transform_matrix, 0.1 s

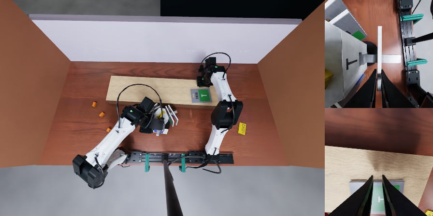R 488 -247 109, 24 1 -97, 7 -100 1, 20. L 164 75 173, -7 -36 -93, -99 15 2, 7. Camera 23 32 896, 34 -1 -94, 1 -100 1
right matrix: 0.969 0.068 0.239 0.488 0.067 -0.998 0.010 -0.247 0.239 0.006 -0.971 0.109; gripper: 0.020
left matrix: -0.130 -0.989 -0.068 0.164 -0.922 0.146 -0.360 0.075 0.366 0.016 -0.931 0.173; gripper: 0.007

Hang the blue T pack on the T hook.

right matrix: 0.969 0.068 0.239 0.488 0.067 -0.998 0.010 -0.247 0.239 0.006 -0.971 0.110
left matrix: -0.142 -0.988 -0.067 0.166 -0.920 0.156 -0.361 0.075 0.367 0.010 -0.930 0.173; gripper: 0.000
